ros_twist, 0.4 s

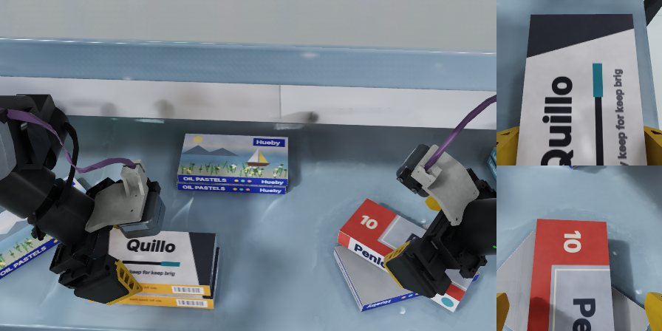R 266 -189 69, 47 50 -73, 80 -59 11, 92. L 230 137 43, 1 -64 -77, -100 0 -1, 71. Camera -112 -11 558, 70 4 -72, 5 -100 0

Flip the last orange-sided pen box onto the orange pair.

right_twist: {linear: {x: 0.000, y: 0.000, z: -0.003}, angular: {x: -0.01, y: -0.01, z: 0.00}}
right_gripper: {position: 0.093}
left_twist: {linear: {x: 0.001, y: 0.000, z: 0.001}, angular: {x: 0.00, y: 0.00, z: 0.00}}
left_gripper: {position: 0.093}
